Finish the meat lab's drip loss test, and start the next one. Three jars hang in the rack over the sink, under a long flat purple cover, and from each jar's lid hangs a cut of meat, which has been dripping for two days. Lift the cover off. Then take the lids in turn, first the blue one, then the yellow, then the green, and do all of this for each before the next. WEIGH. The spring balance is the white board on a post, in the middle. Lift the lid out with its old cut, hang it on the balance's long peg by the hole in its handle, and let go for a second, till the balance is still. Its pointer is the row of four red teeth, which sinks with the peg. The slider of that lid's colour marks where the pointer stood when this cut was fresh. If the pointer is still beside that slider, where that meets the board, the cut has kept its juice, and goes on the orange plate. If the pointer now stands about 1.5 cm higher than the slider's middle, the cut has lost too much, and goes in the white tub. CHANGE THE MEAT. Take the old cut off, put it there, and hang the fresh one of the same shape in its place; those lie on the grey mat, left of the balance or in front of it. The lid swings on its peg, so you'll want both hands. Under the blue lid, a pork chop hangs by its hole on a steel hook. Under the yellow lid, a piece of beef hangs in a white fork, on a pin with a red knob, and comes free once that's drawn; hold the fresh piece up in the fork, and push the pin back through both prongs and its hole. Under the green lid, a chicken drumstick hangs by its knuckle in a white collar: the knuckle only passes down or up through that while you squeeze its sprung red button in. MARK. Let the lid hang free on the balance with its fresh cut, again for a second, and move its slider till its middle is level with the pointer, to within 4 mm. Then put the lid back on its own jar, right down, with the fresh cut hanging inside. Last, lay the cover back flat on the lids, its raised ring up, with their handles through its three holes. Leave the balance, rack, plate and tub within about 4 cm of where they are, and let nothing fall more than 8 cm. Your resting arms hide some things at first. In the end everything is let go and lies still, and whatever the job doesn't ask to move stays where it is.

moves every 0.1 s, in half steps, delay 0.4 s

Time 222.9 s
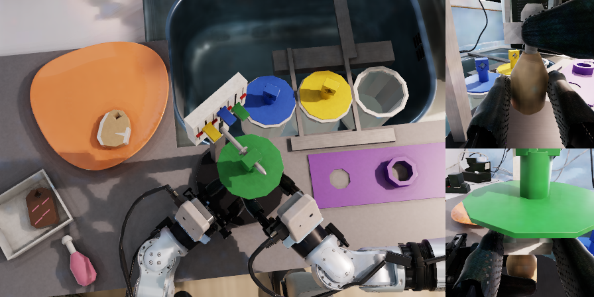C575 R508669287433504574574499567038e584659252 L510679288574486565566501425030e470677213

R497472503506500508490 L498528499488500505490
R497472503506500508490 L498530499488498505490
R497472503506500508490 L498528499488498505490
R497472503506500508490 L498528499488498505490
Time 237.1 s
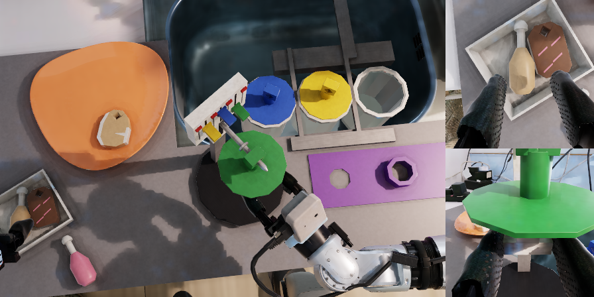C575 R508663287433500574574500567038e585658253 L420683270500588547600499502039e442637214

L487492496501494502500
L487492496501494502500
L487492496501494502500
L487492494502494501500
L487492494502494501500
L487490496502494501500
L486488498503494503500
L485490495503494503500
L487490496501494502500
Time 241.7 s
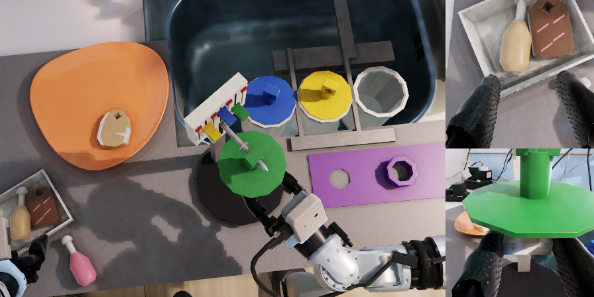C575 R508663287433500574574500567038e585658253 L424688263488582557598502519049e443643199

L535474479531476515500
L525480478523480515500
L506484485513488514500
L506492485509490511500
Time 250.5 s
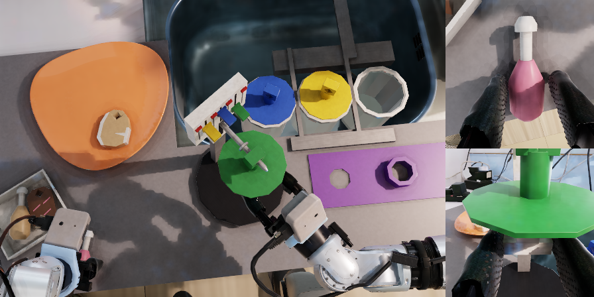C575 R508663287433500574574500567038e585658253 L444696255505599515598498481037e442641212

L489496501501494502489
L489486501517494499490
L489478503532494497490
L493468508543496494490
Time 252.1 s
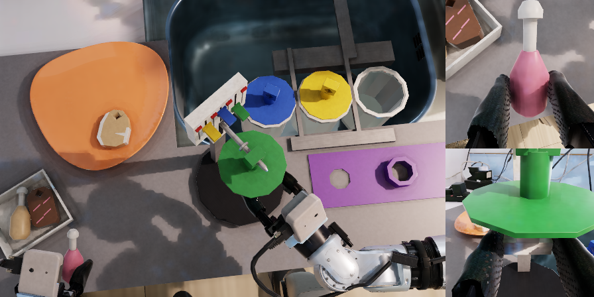C575 R508663287433500574574500567038e585658253 L444685256513577563599496484030e446635187

L483494501501496504490
L483494501501496504490
L483494501501496504490
L483494501501496504490
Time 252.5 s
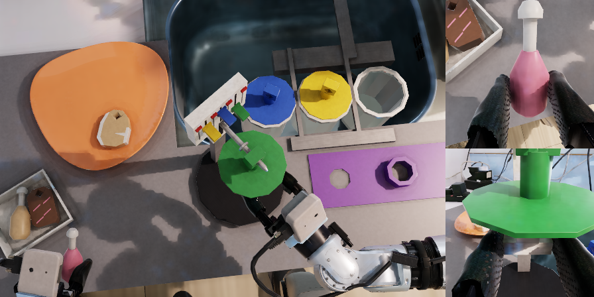C575 R508663287433500574574500567038e585658253 L444685256513577563599497484030e446635187

L483494501501496504490
L487496500
L492498500
L496500501
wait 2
L526500512512510495490
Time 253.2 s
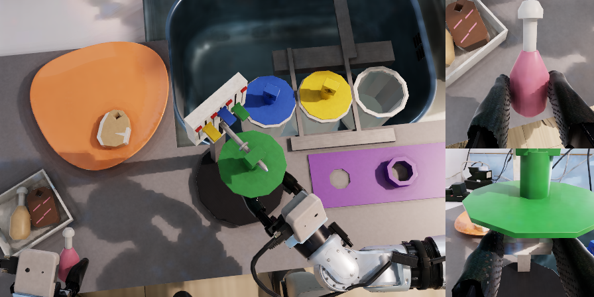C575 R508663287433500574574500567038e585658253 L443684256511576564599498485030e446635186

L553498524524518490490
L550498521521516492490
L556498521522518490490
L565498526527522487490
L554498520520518489490
L559502520520520489490
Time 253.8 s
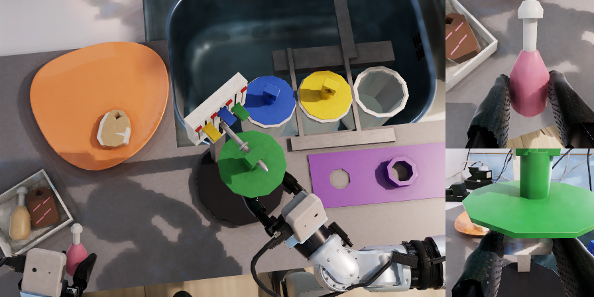C575 R508663287433500574574500567038e585658253 L447684259517570569598497480030e446637186

L568502522524522488490
L555500518522518490490
L560502516520520489490
L569500520525524486490
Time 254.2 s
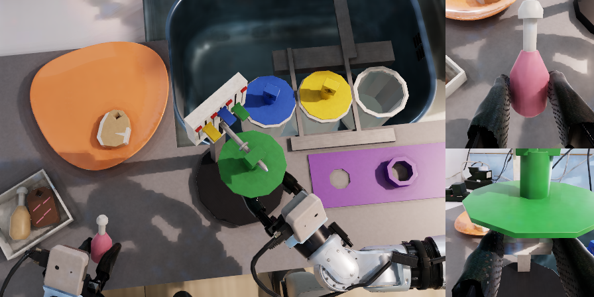C575 R508663287433500574574500567038e585658253 L456683263528559576595494469030e447643186

L556500516520518489490
L558504515519520491490
L569502520524522488490
L558500517522518490490
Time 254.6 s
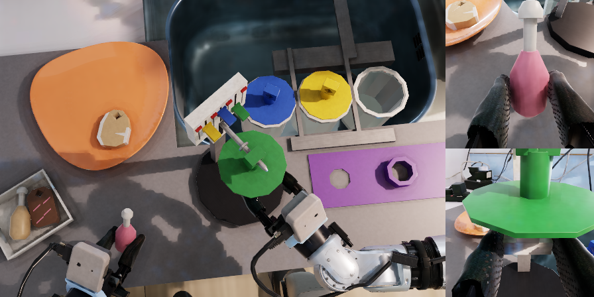C575 R508663287433500574574500567038e585658253 L466683268540545580590493458030e448649187

L561504512519520491490
L570500519526524489490
L558498515522520490490
L561500514522522490490
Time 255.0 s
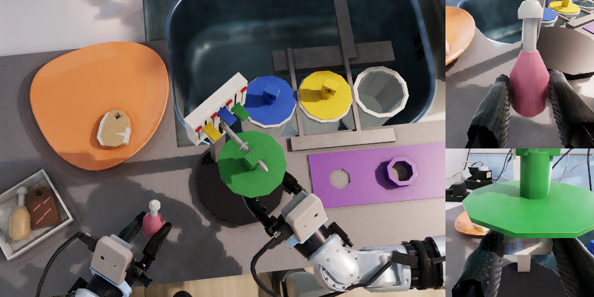C575 R508663287433500574574500567038e585658253 L477682272553528580584494446030e451659191

L572498517525524486490
L561496514522520490490
L561500512521520492490
L566496515524522490490
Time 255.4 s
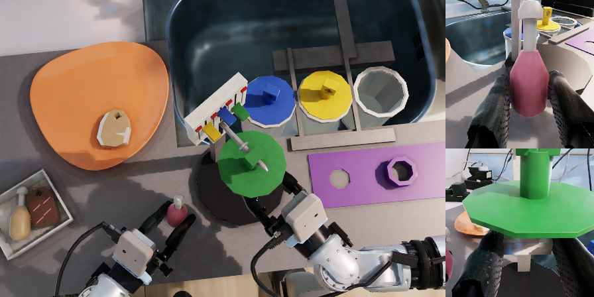C575 R508663287433500574574500567038e585658253 L485682276561515577579497438030e455666195

L561494514520520489490
L549500512512514495490
L546498514507510496490
L547494516507510496490
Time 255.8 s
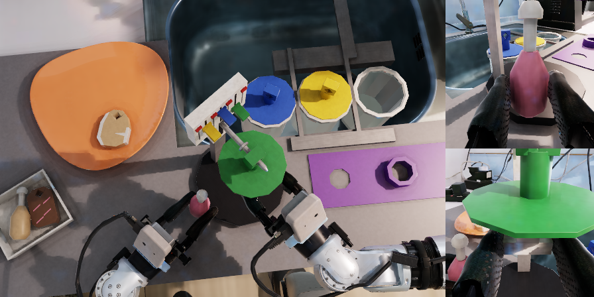C575 R508663287433500574574500567038e585658253 L494682280570501572572501430030e460672201

L535494508505508497490
L531494507504506499490
L531492507502506499490
L531492509503506497490
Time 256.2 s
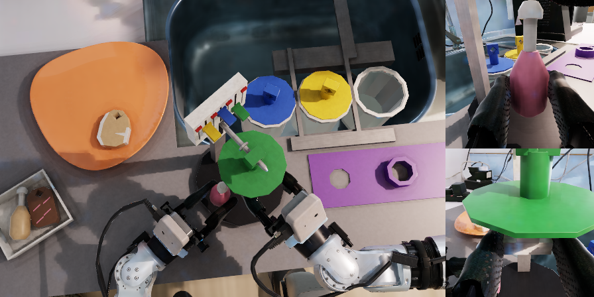C575 R508663287433500574574500567038e585658253 L502682283574493567568504426030e464675208

L529492509502506499490
L529494509
L529492509
L527492506
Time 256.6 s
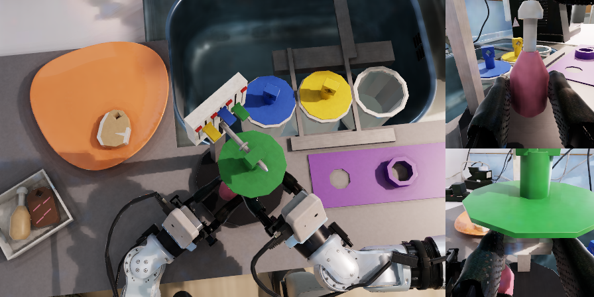C575 R508663287433500574574500567038e585658253 L505682285575492566566505425030e466676211

L522492502
L520490497
L518490497
L518488497503504497490
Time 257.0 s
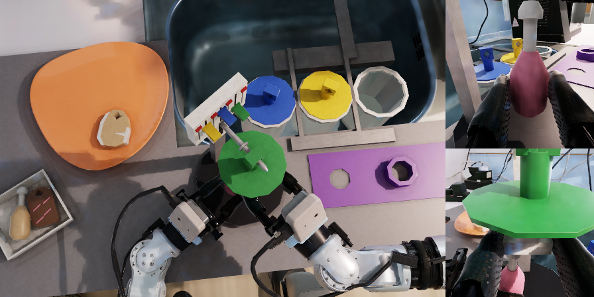C575 R508663287433500574574500567038e585658253 L507683288575493566566505425030e467676213

L518488497503504497490
L518488495503506497490
L518490495503506497490
L518490495503506497490
L518490495503506497490
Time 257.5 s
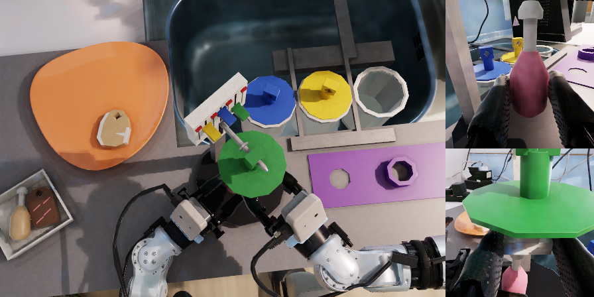C575 R508663287433500574574500567038e585658253 L507683288575493566567505426030e468676213

L518488495504506499490
L518488495502506499490
L518488495503506497490
L518488495503506497490
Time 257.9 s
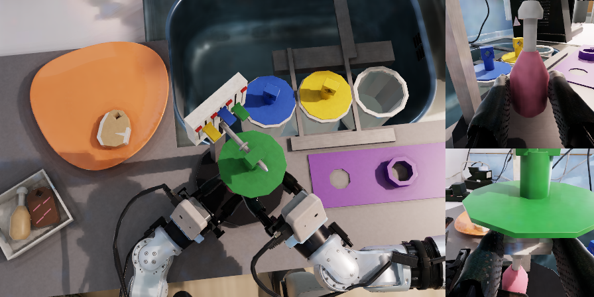C575 R508663287433500574574500567038e585658253 L507683288574493567567504426030e468676213

L518490497503506497490
L516490496504504499490
L518490497504504499490
L518486495505506497490
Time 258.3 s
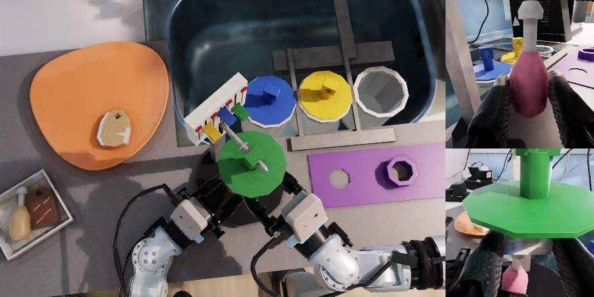C575 R508663287433500574574500567038e585658253 L507683288575493566567504426030e468676213

L518486495503506497490
L518488495503506497490
L518488495503506497490
L518488495503506497490
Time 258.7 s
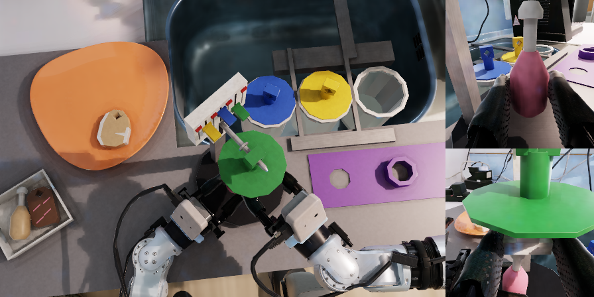C575 R508663287433500574574500567038e585658253 L507683288574493567567505426030e468676213

L518490495503506497490
L516490494503506497490
L516490494503506497490
L518488495505506497490
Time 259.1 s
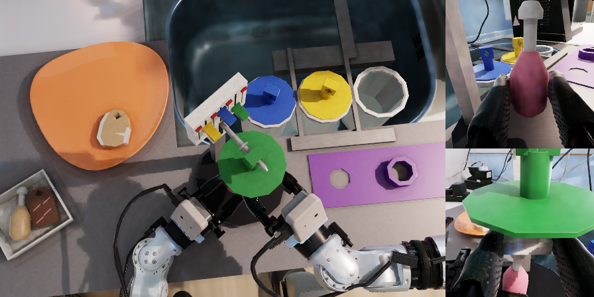C575 R508663287433500574574500567038e585658253 L507683288574493566567505426030e468676213

L516488496503504497490
L516488496502506499490
L518488495502506499490
L518488495503506497490
L518486495505506497490
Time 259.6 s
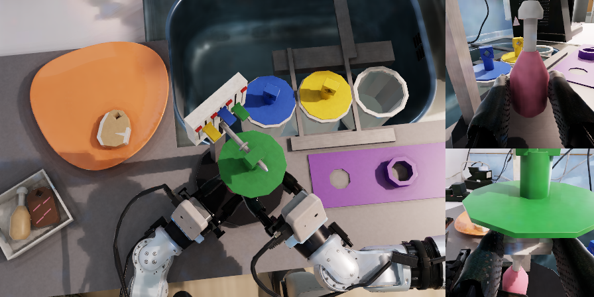C575 R508663287433500574574500567038e585658253 L507683288574493566567505426030e468676213

L518488495503506497490
L516490496503506497490
L516490496503506497490
L516488496503504497490
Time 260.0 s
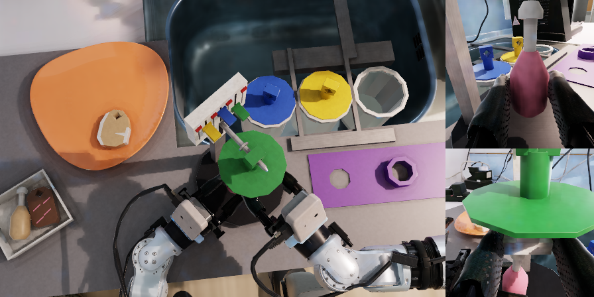C575 R508663287433500574574500567038e585658253 L507683288575493566567505425030e468676213

L518484497505504497490
L518484495505506497490
L518488497503506497490
L518488495503506497490
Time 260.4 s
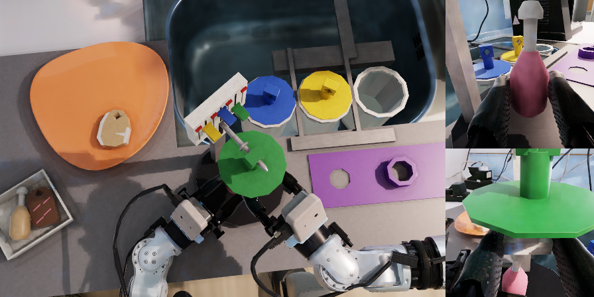C575 R508663287433500574574500567038e585658253 L507684288575494566567505426030e468676213

L520484496
L525478495501504496490
L527476493
L523476494
L520474496503504497490
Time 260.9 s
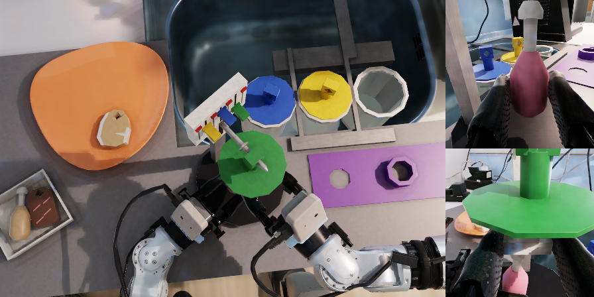C575 R508663287433500574574500567038e585658253 L507683288575493566567505425030e468676213

L516472494503504497490
L516470494503506497490
L514470494502506494490
L514470496502504494490
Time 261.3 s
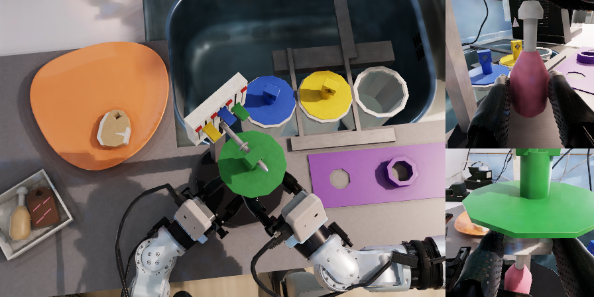C575 R508663287433500574574500567038e585658253 L509681288574493567567504426030e467676213

L513466498504504495490
L513468498504504495490
L511466497504504495490
L511462497504504495490
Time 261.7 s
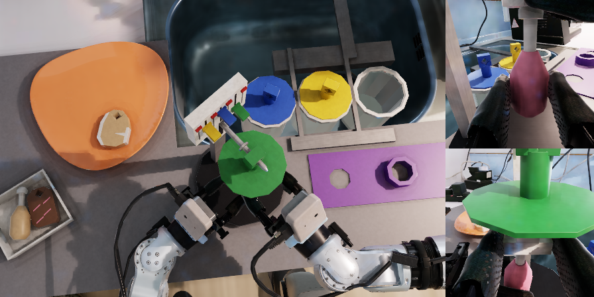C575 R508663287433500574574500567038e585658253 L509678288575494566567504426030e466676212

L513468500506504495490
L513478500504502495490
L511482497504502495490
L511482497504502495490
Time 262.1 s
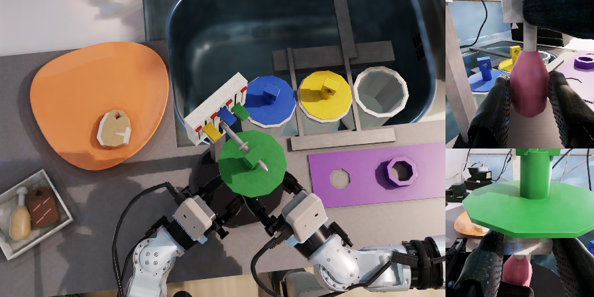C575 R508663287433500574574500567038e585658253 L509676287575494566566504425030e465675212

L511484497504504495490
L511486497504504495490
L511486497504504495490
L511484497504504495490
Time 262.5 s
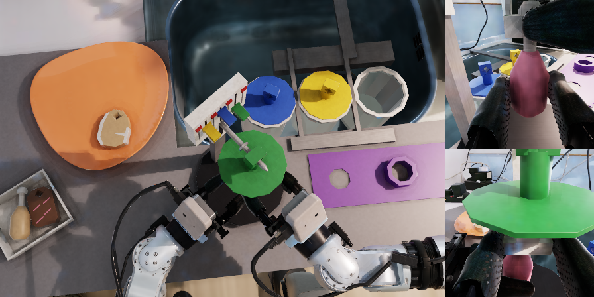C575 R508663287433500574574500567038e585658253 L509675288575494566566504425030e464675212

L511484497504504495490
L511484497504504495490
L511484497504504495490
L511484497504504495490
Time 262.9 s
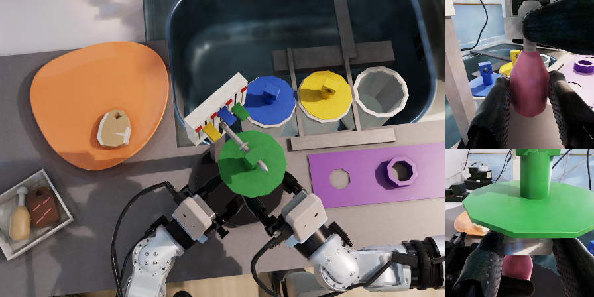C575 R508663287433500574574500567038e585658253 L509675287575494566566504425030e465675212

L511484497504502495490
L511488497
L509492498
L509496498
L509496497
L509496497
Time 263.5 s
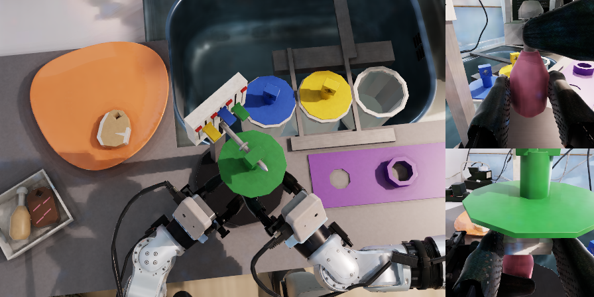C575 R508663287433500574574500567038e585658253 L509673288575492566567504425030e465675212

L507496498
L507498498
L507498498
L507498498
L507496496
L507496496
L507496496
L505498497
L505498497
L504500499
hold
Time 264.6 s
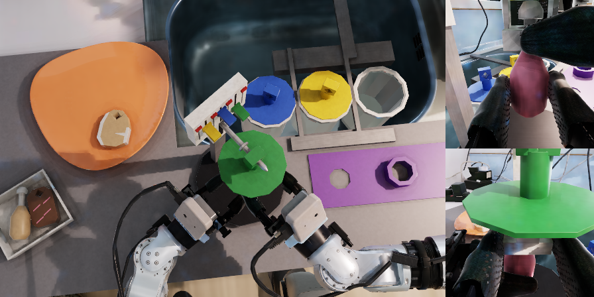C575 R508663287433500574574500567038e585658253 L510673288575491566566504425030e465675212

R500500500500500500532
R500500500500500500532
R498500499500498500523
R498500499500498500505
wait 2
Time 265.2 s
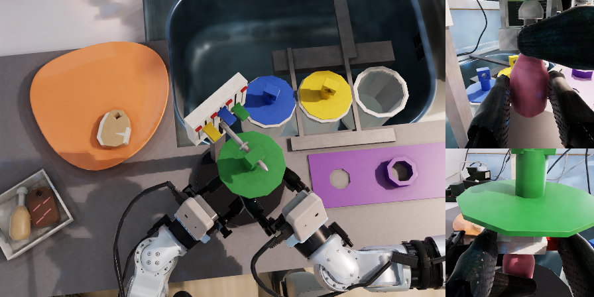C575 R509663287434500575575500566056e585658253 L510673287575491566566504425030e465675212

hold
R519498478500490500500
R538498455500478500500
R545494440501472502500
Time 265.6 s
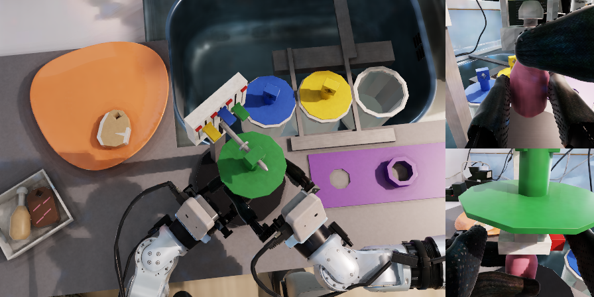C575 R508663287433500574574500567069e586657252 L510673287575491565566504425030e465675213

R519484456504478507500 L500498500500500500518
R500484477504488507500 L500500500500500500518
R495488490503494505500 L500500500500502500512
R497494495
R497496495
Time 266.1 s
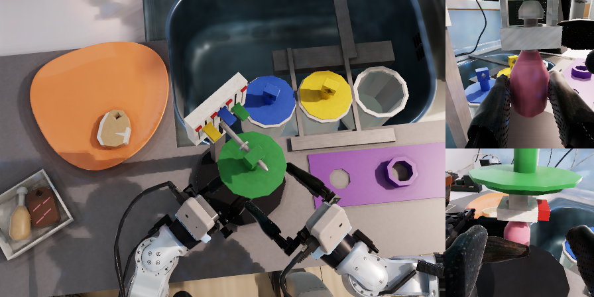C575 R516665280425503566566500575069e592650248 L510673287575491565566504425035e465675213

R497498495
R499498496
R502492501514494494500 L486502490
R507488506529488488500 L477502481
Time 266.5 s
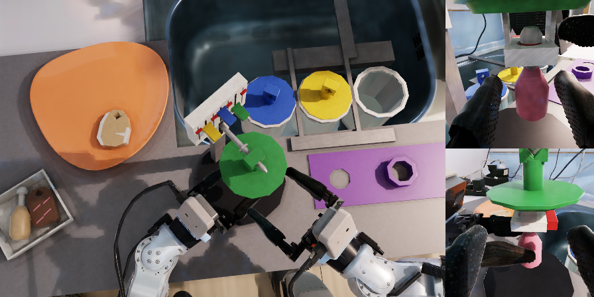C575 R515664279424501565565501576069e593649247 L510673288575491565566505425046e465675213

R511484512539484482500 L468498474
R513480512542484483500 L469494472
R511478512542484483500 L469494472
R511480512542482483500 L468494474
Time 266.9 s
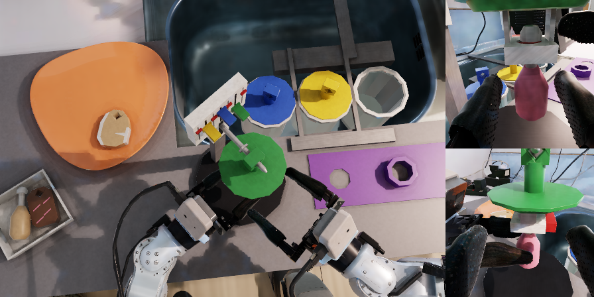C575 R516663280422500562562494578069e594647247 L509674286576492565565504424046e464675211

R511480512542482483500 L469498476501498498507
R513482514542484483500 L469500476501498498507
R513480514542484483500 L479508486497498495500
R514480515542484483500 L489516495496498493500
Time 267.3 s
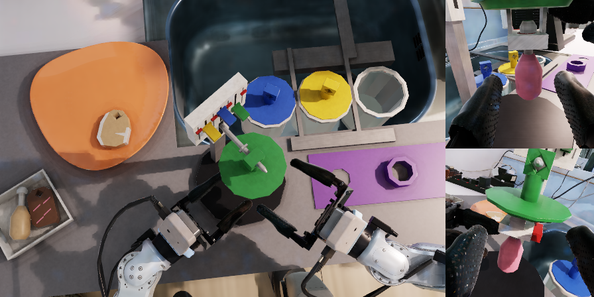C575 R518661282416495555554472580069e595643247 L504674282576492565565504424046e462673207

R514482515543484481500 L494516500496498493500
R513482514543484481500 L496512499
R512480516543484481500 L499506498
R513480519541486481500 L499504498
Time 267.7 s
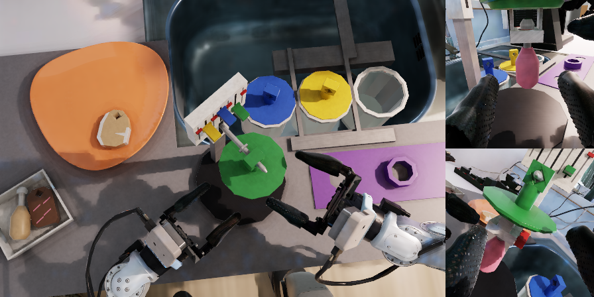C575 R520659284411492544541448575069e596640247 L500674278575490565566502425053e460673203

R513480520541486481500 L499504498
R510480522543486481500 L499504498
R508476523542486483500 L499504498
R505476525542486483500 L499504498
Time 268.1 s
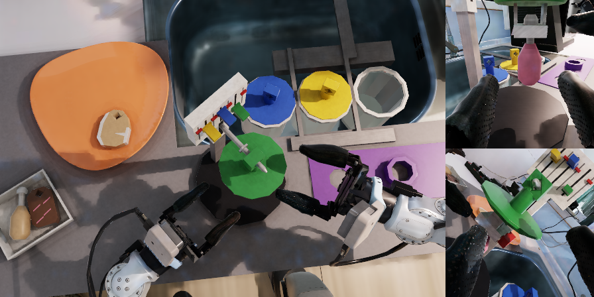C575 R523656286405493531525425562069e595638248 L500675278575489566566500425053e461673203

R503472526542486483460 L499504498
R500470529542486483460
R488462534541488483467
R478458537541488483486
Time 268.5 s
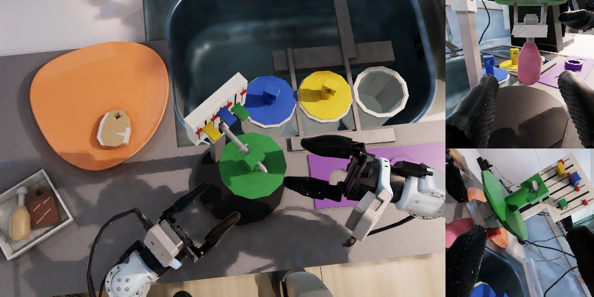C575 R523653288402498520510410543069e594637250 L499675278574489566566499425053e461673203

R474458538536492485495
R477464535528494490500
R480468532521498494500
R484470526516498496500
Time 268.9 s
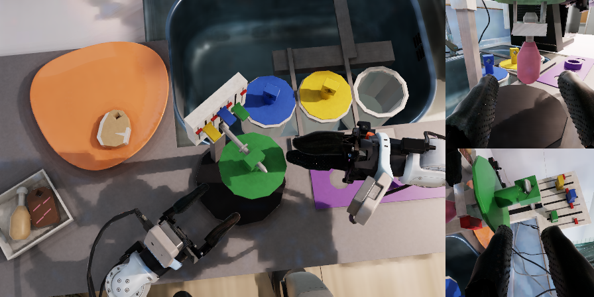C575 R521649292401505510498403523025e591638255 L499676278575489566566499425053e461673203

R489474522513500498500
R489478516508500500500
R488484513506502502500
R484484512506502502500
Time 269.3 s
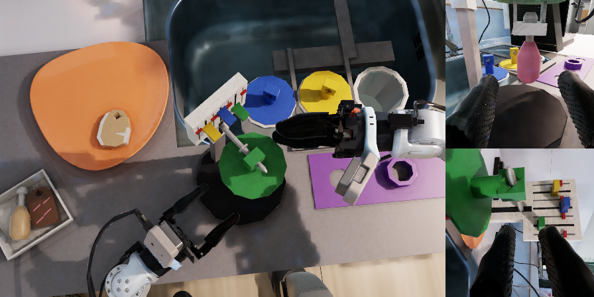C575 R516644297401511505489401507022e585638261 L499676278575489566566499425053e461673203

R484484512506502502500
R484482512506502502500
R488484513
R494484513503504503500
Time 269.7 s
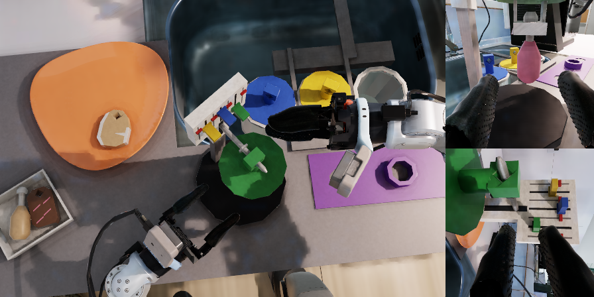C575 R514643298401513503487401504022e583637263 L499676278574489566566499425053e461673203

R497484510503504503500
R500484508
R500484508
R500484508
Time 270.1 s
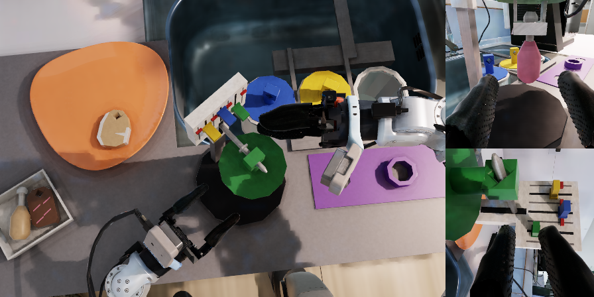C575 R511643298401514503487401502022e582638264 L499676278574489566566499425053e461673203

R500484508
R500484508
R500484506
R500484506
